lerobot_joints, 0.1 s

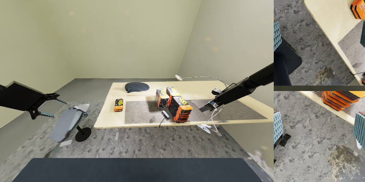R joints 39 6 -113 103 105 0, 416 -401 358, 33 7 -94, 51 -85 11, 71. L joints -38 -13 -110 71 -105 109, 409 459 344, 33 -28 -90, 76 -48 44, 77. Torso joints 243. Base. Camera 103 0 695, 81 0 -58, 0 -100 0
{"right_j1.pos": 39.0, "right_j2.pos": 5.9, "right_j3.pos": -112.8, "right_j4.pos": 103.4, "right_j5.pos": 105.0, "right_j6.pos": -0.3, "right_grip.pos": 84, "left_j1.pos": -38.4, "left_j2.pos": -13.2, "left_j3.pos": -109.6, "left_j4.pos": 70.9, "left_j5.pos": -105.3, "left_j6.pos": 108.7, "left_grip.pos": 92, "t1.pos": 243.0, "forward.pos": 0.0, "left.pos": 0.0, "turn_left.pos": 0.0}

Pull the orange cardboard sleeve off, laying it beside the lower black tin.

{"right_j1.pos": 32.1, "right_j2.pos": 12.7, "right_j3.pos": -113.1, "right_j4.pos": 102.5, "right_j5.pos": 96.5, "right_j6.pos": 11.1, "right_grip.pos": 73, "left_j1.pos": -26.1, "left_j2.pos": -16.7, "left_j3.pos": -108.2, "left_j4.pos": 63.1, "left_j5.pos": -89.7, "left_j6.pos": 100.3, "left_grip.pos": 82, "t1.pos": 243.0, "forward.pos": 0.1, "left.pos": 0.0, "turn_left.pos": 0.1}
